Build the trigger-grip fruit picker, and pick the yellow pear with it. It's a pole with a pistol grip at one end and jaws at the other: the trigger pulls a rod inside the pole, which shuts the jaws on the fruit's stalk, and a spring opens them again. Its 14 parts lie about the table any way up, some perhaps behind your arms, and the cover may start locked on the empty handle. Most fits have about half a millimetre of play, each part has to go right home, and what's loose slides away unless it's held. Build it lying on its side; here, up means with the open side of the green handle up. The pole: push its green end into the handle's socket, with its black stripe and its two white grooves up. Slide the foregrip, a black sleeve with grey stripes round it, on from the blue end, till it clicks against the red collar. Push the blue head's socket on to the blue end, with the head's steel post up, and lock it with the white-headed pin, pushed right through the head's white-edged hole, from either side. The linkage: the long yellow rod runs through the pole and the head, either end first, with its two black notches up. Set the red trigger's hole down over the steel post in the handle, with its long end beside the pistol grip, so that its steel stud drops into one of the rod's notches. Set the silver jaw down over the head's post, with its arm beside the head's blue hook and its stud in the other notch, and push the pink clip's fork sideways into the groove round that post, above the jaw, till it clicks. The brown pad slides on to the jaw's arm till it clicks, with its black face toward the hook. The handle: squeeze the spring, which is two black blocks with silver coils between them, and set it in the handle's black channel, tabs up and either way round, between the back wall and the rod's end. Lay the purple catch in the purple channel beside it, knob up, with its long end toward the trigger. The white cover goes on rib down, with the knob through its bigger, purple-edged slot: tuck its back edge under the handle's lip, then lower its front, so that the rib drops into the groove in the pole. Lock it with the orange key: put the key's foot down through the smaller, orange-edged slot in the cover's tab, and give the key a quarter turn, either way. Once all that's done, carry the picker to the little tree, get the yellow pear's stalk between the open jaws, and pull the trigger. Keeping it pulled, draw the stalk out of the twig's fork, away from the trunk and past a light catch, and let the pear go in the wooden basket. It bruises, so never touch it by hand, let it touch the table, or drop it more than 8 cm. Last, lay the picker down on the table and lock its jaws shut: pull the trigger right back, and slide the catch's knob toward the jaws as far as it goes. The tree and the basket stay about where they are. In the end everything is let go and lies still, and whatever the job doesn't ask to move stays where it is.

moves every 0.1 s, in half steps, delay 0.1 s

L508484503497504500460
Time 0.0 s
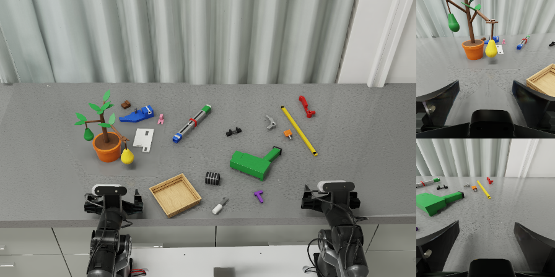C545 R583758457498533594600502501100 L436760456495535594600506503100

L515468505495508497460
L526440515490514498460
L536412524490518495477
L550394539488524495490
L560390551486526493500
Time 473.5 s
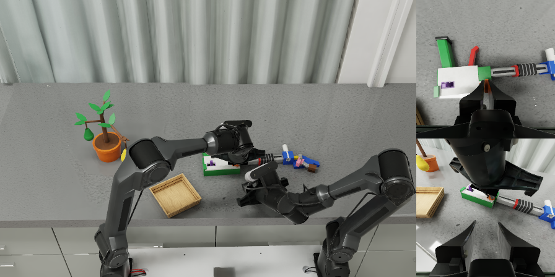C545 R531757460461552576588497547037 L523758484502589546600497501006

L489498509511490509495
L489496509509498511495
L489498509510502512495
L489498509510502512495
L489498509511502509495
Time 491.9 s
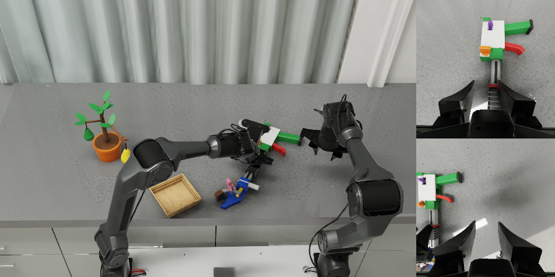C545 R584740474508596529589506456040 L534760490520582554591506458041

R494514502494498502500 L531442505510506481500
R494514502 L520436501507504481500
R495512504 L514430501509502479500
R498510504 L514424501509502479500
R498504504 L514424501507502478500
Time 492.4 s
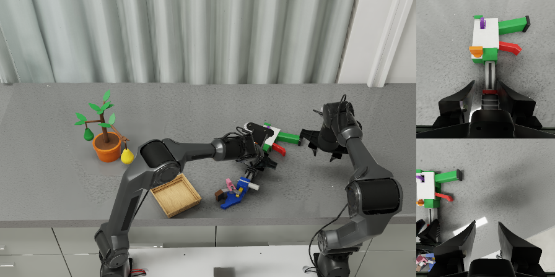C545 R583741474506596527590506456040 L537763490521581555589506455041

R500502503 L511432501507502481500
L510446499505502485500
L506468500502500490500
L503486500
hold
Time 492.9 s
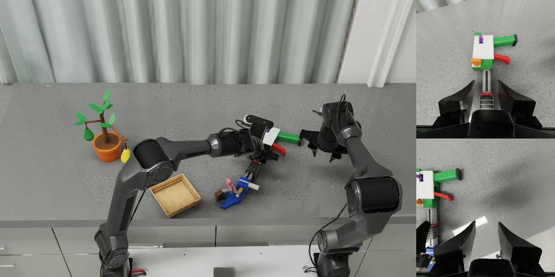C545 R583742474506596526590506456040 L539755491528577557589501455041

hold
hold
hold
L501514507
L503530513
L506544516
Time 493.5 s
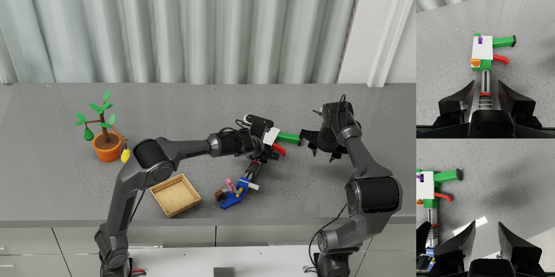C545 R583742474506596526590506456040 L539754491530577557589499455041

L504562517
L502562514
L499554511
L495536507
L495524504
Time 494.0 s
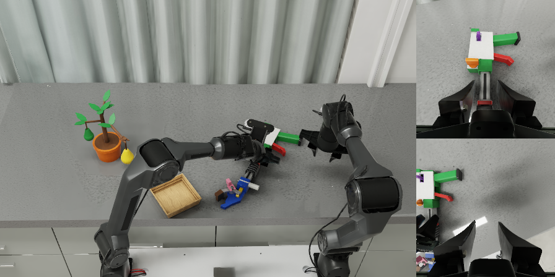C545 R583742474506596526590506456040 L541761494531576557589498455041

L493518501
L493518501
L493518501
L493518501
L494516500
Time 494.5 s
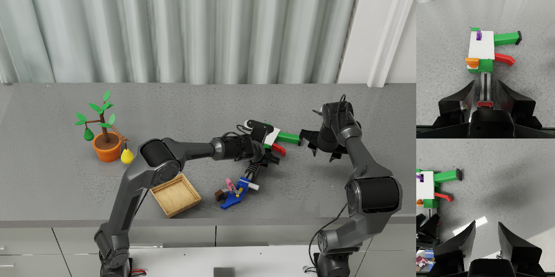C545 R583742474506596526590506456040 L541762494530576557589499455041

L497510500
L497504500
hold
hold
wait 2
L500500500500500500460
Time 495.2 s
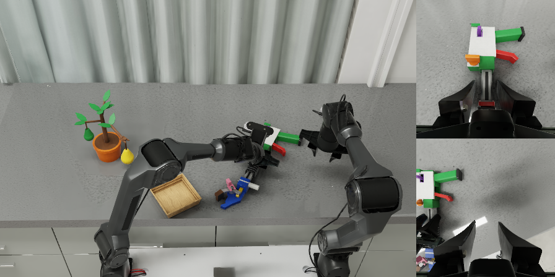C545 R583742474506596526590506456040 L540764494529577557589500455041

L500500500500500500460
L500500500500500500474
L500500500500500500481
L500500500500500500481
L500500500500500500481
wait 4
R500500500500500500540 L497476503
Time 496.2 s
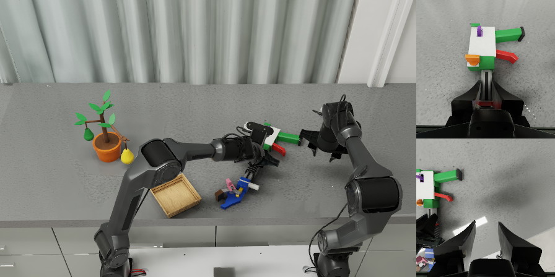C545 R583742474506596526590506456040 L540764494529577557589500455020

R500500500500500500540 L494452502
R485486516507490499540 L468428509497502508490
R469474529514482498525 L442404515495506515490
R447452548526470496512 L415396515490514519490
R429432561534462494500 L404396511487522519490
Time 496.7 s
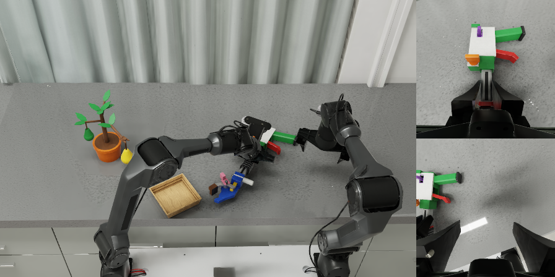C545 R580740476505595530592507461097 L534760495523582552588505453020

R417418563540458495500 L398406495482538513490
R412412563541456496500 L398418482480552507490
R407408554543456498500 L408424466482566497490
R403406547544458499500 L416432454484574487490
R399404536545458501500 L439438447493578474490
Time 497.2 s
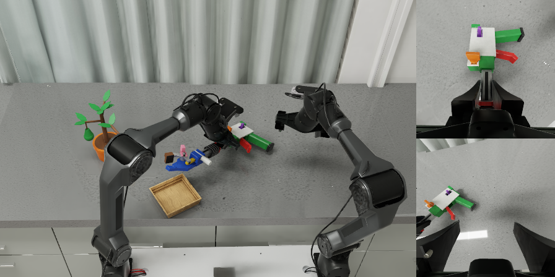C545 R563727487494586550599512492098 L509748493524593530571505429020

R397400530545460503500 L459442443501578462490
R396398521545460506500 L485454452512568456490
R395394513546460508500 L501466462516556454490
R395392503545460509500 L513480475517538459490
R394390496546460511500 L519488489517526462490
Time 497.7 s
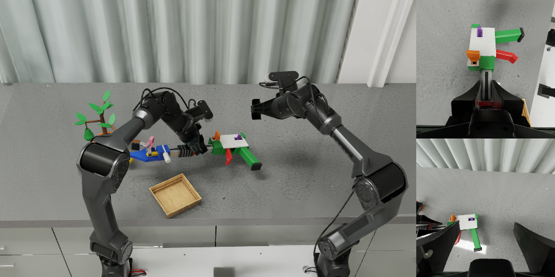C545 R542713490476573564597512522098 L496743483547587513530498405020

R393390486544462512500 L526482499511512467490
R395388479544462515500 L530474504505504472490
R396390468543462516500 L531468505500498476490
R395390461543460516500 L531468505499496477490
R397396451543460516500 L532470504497496479490
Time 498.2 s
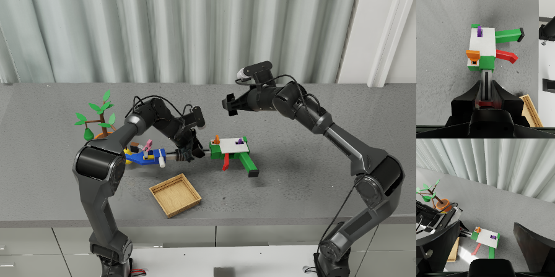C545 R520700486455558568587509549098 L495745482555583513520502402020

R399398444540460516500 L531470502497496479490
R400406436539458514500 L528472502497496481490
R400414430539458514500 L523476502498498486490
R401432424535458510500 L517482501498498489490
R403448420532460507500 L511488501499498493490
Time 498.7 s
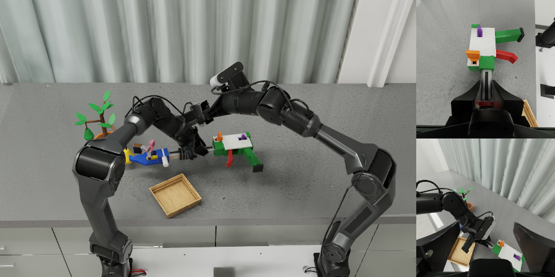C545 R499692475436546561569501572098 L497743482560579513522500402020

R410474419530462501500 L507494499
R414492421526464496500 L503498500
R424510423522468495500
R430524425518472490500
R440536427512476490500
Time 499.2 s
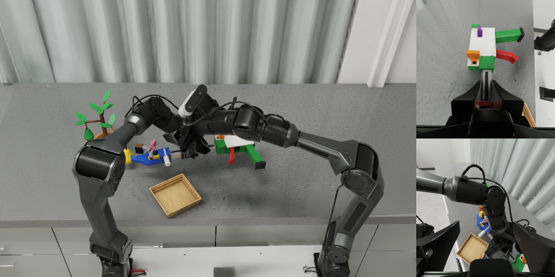C545 R480700459428549548548486586098 L498742483562577514522499403020

R449546431507478486500
R464558436501486483500
R476566441496492480500
R490570451492498478500
R496570456490502477500
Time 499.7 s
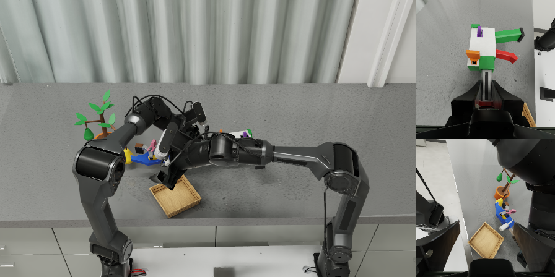C545 R471722446435565539534479592098 L498742483562577514522499403020

R497570466490506479500
R495572473492508481500
R486554493495506491500
R478536511497504500500
R474516519501502507500
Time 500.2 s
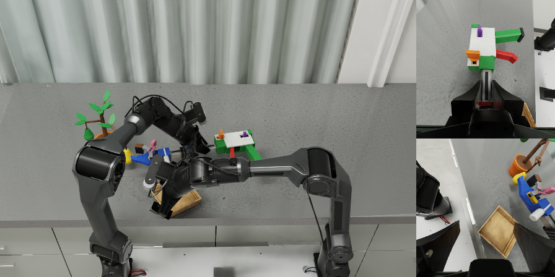C545 R469745441453581536532478592098 L498742483562577514522499403020

R473506523500502513500
R482482516502500514500
R489462509503500516500
R494450505505500515500
R495446504505500515500
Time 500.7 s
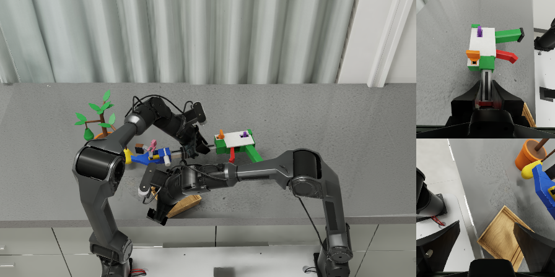C545 R466754443455582535532479592098 L498742483562577514522499402020

R495446504505500515500
R495446504505500515500
R497448503505500515500
R497456503503500513500
R498472501502500509500
R498490501
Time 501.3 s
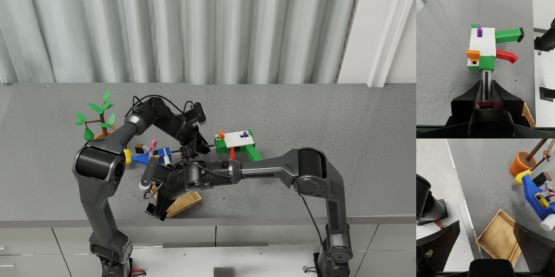C545 R466749444450579536534479592098 L498742483562577514522499402020

hold
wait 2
L492500509
L483500520
L475500526
L469506529
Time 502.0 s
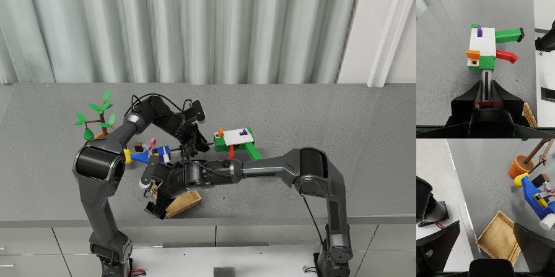C545 R465748444449578536534479592098 L498741485562577515523501403020

L470510526
L470510523496504501490
L472508519496504501490
L473506515496504501490
L484506506494504500490
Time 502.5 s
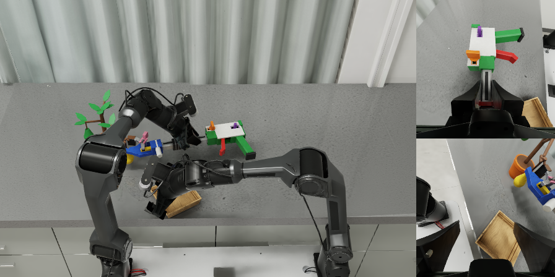C545 R465748444449578536534479592098 L491741491561577516524502403020

L490506498494504500490
L496506493494504500490
L499506490494504500490
L499506490494504500490
L501506492494504500490
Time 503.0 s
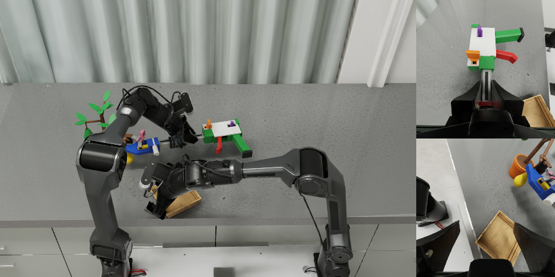C545 R465748444449578536534479592098 L490741493561577516524502403020

L499504493
L499504496
hold
hold
hold
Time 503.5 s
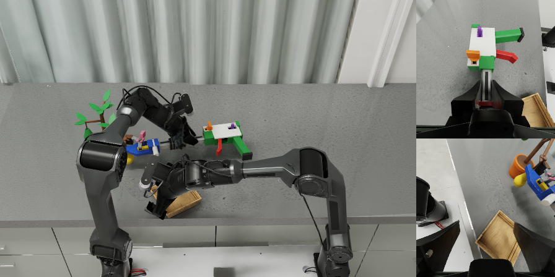C545 R465748444449578536534479592098 L490742492562578514522500402020

R514486504498502501500
R529472509498504501500
R546450526492516509500
R558436537485528516500
R569432546480538523500
R573432551477544525500
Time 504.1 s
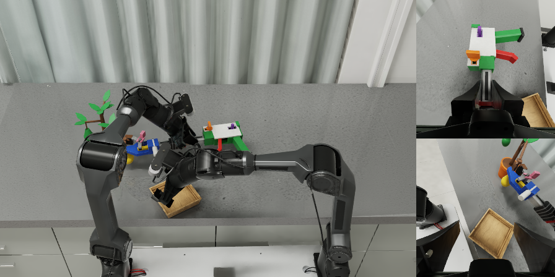C545 R472739449448576539544485589098 L490742492562578514522500402020

R576434548474546528500
R577436547474546531500
R579442543474546531500
R581446542474546531500
R579462543476546524500
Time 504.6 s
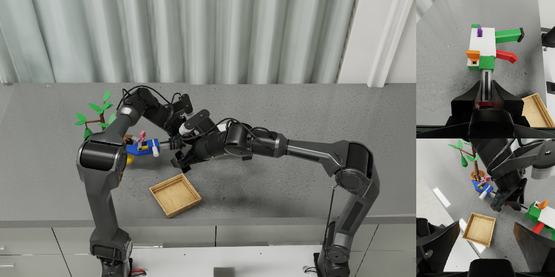C545 R489723460445570546571510570098 L490742492562578514522500402020

R577476547476544518500
R571502552477542504500
R566520559478542495500
R562542566479540481500
R558552574479540473500
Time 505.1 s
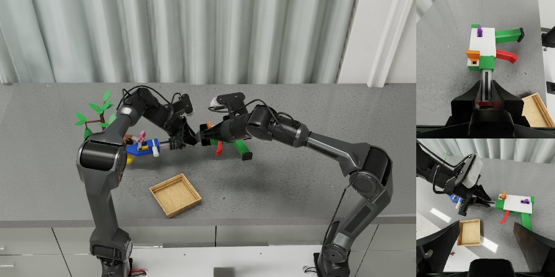C545 R506718472456572553588524541098 L490742492562578514522500402020

R555564574477536467500
R556572571476536463500
R548568559478530466500
R539562546480526470500
R512556526487516479500
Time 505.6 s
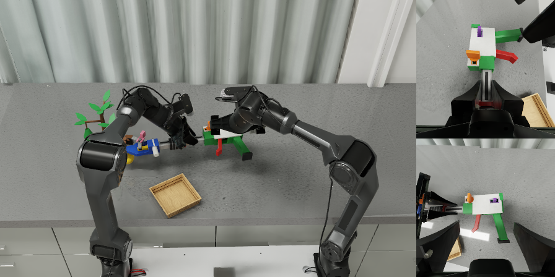C545 R519727485484585551598510515098 L490742492562578514522500402020

R490552513491508487500
R487540506494502490500
R489528502495500491500
R491520502496498493500
R493516501498498494500
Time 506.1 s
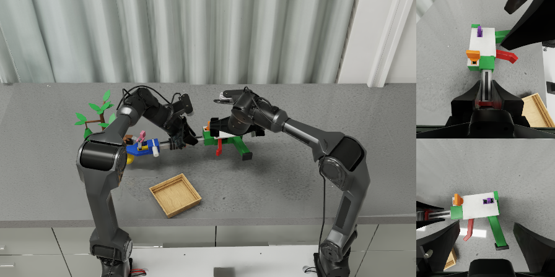C545 R519733488492587548600505508098 L490742492562578514522500402020

R493514501498498494500
R493514501498498494500
R494512500
R497508500
hold
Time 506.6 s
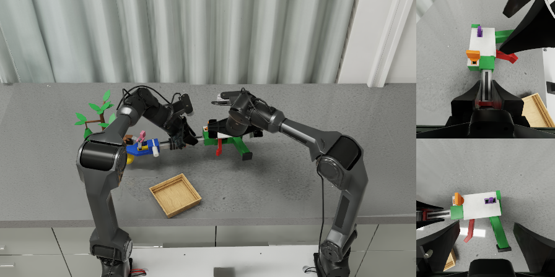C545 R518734488493588547600504509098 L490742492562578514522500402020

hold
R504500499
R504500499
hold
hold
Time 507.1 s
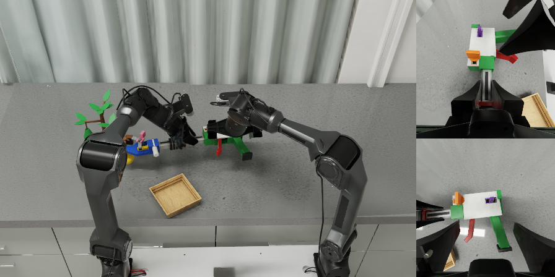C545 R518735488493588547600503509098 L490742492562578514522500402020

hold
R499516498
R499532498
R499548498
R497554500
R496546501
R496538501
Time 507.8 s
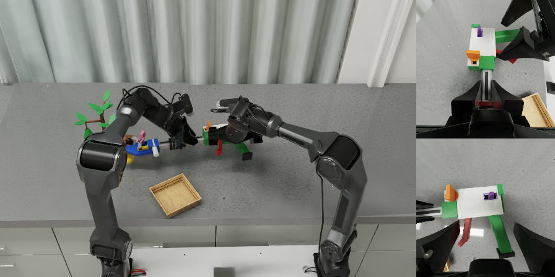C545 R519741487494588547600501509098 L490742492562578514522500402020

R498526501
R498516501
R498510501
R497508500
R497508500
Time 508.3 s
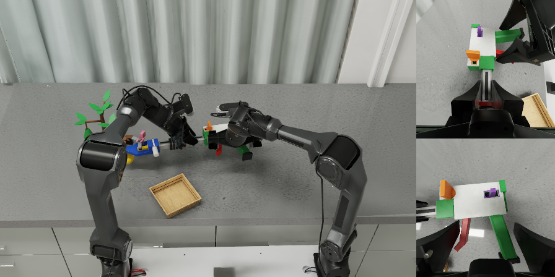C545 R519744487494588547600502510098 L490742492562578514522500402020

R499508498
R500508500
R500506500
hold
hold
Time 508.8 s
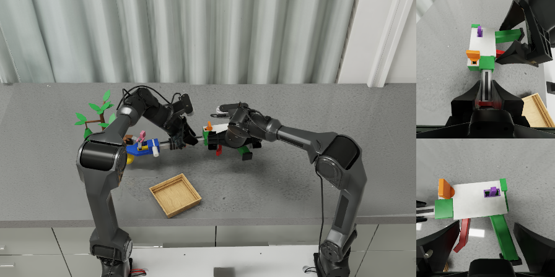C545 R518745487493588547600503509098 L490742492562578514522500402020

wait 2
R504500502500488500495
R508500503500476500495
R513498502503462500492
R514492501501454502492
R514492498501454502492
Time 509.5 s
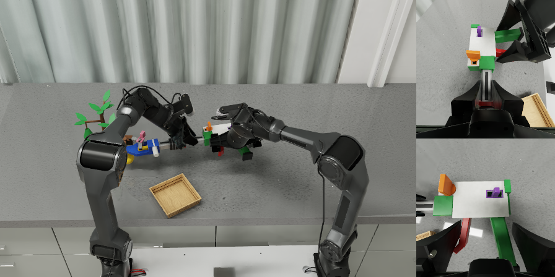C545 R519746488487588546597502523090 L490742491562578513521499402020

R513494497501456502492
R508494493501470502492
R503494495500484503492 L498498504
R500494494497494503492 L498498504
R502494493497498503492 L498498504
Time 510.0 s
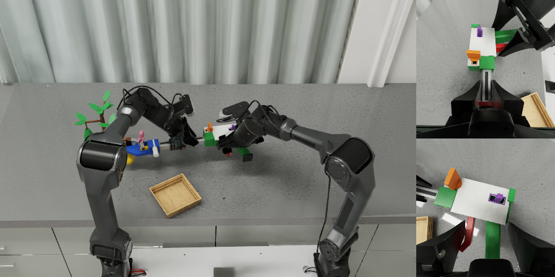C545 R521746489478587544590501543075 L490742491562578512520499402020

R502494493497500503492 L498500504
R503494495497500503492 L498498504
R503496495497500503492 L498500504
R503496497498500501492 L498500504
R503498497500500500492
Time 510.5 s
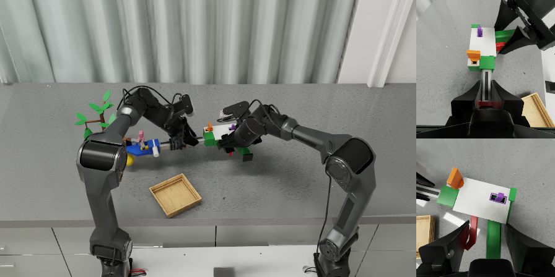C545 R521746488476587543590503544060 L490742491562578512520499402020

R502500499500500500492
R502502499500500500492
R502502499499500498492
R502502499499500498492
R502502499499500498492
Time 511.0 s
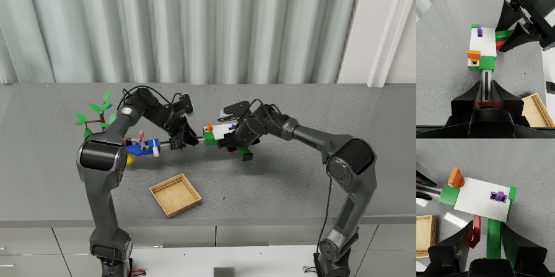C545 R521745488476587543590503544047 L490742491562577513521500402020

R500502500500500500492
R500502500499500498495
R500502500500498497495
R499502498500498497506
R505502493 L505500493
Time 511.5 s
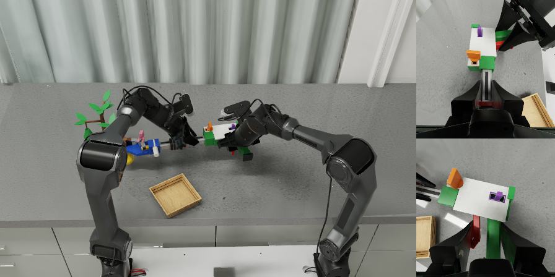C545 R521745488476587543590504543046 L490742491562577513521500402020

R514502488 L511500488
R518500484 L517500483
R520498483 L520496483
R520496483 L518494484
R518494484 L518492487
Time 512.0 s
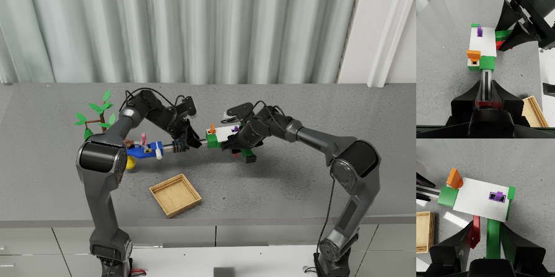C545 R524745486477588542590503543046 L493742489562577512521498402020

R518494484 L518492487
R518494484 L518490487
R511496491 L511494491
R505498496 L505496496
hold
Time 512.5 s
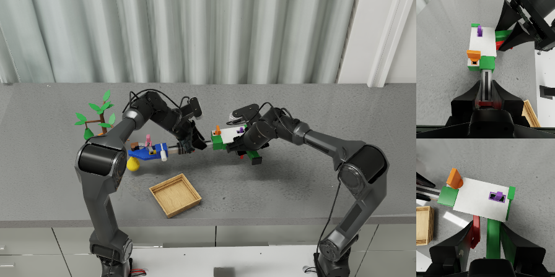C545 R527744483477587543590502544046 L496740486562577512521498402020

hold
hold
hold
hold
hold
hold
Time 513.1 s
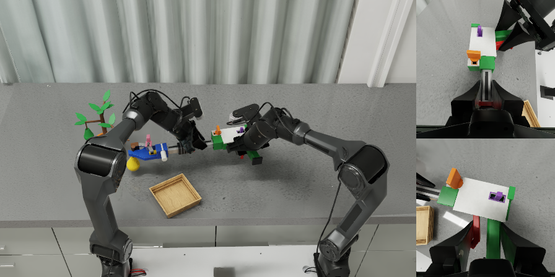C545 R527744483477587543590502544045 L496740486562577513522499402020

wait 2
R510488497500498500500 L507488496
R520476493500496500500 L518474490
R539468485500492500500 L537466479500494500490
R553464478500490500500 L552462471500492500490
R561474476502488499500 L561472466500490500490
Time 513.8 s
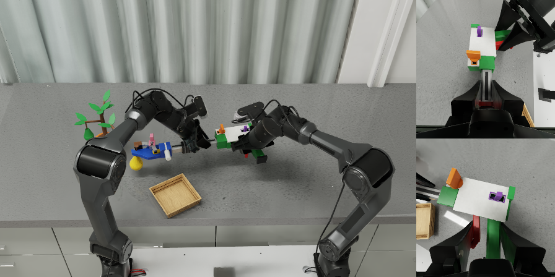C545 R531740481475587542589503546045 L500737484562578514523499403020

R563488475502488499500 L562484465500488500490
R563496475500488497500 L561494466500488500490
R561500476500488497500 L561498466501488502490
R560502478499486498500 L559500468501488502490
R558504479499486498500 L556500467501486502490
